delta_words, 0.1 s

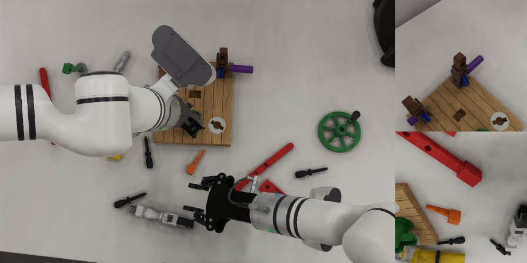R -3 912 147, -71 67 24, -23 10 -97, 31. L -12 872 283, 28 92 28, 67 2 -74, 15. Camera 1018, 0 96 28, 100 0 0

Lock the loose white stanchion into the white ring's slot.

R left 14 up 4 near 29 tipnear 5 cw 1 tipleft 3 open 1 L left 19 up 2 near 17 cw 13 tipright 2 open 1
